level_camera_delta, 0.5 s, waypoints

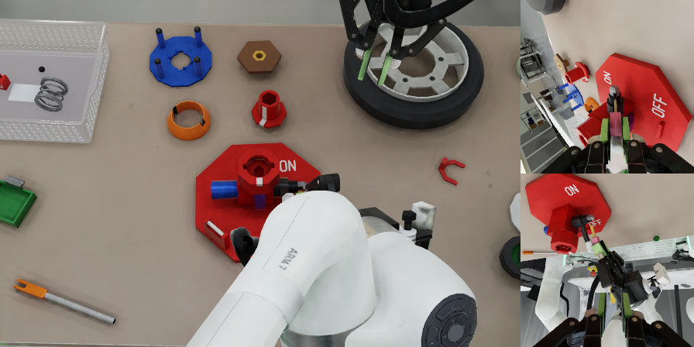R 137 610 470, -25 70 -67, 94 0 -35, 17. L 58 762 361, -30 67 68, 2 72 -70, 13. Camera 861, -1 88 47, 100 1 0

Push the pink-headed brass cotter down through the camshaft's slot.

R500500500500500500501 L500508509501501500487
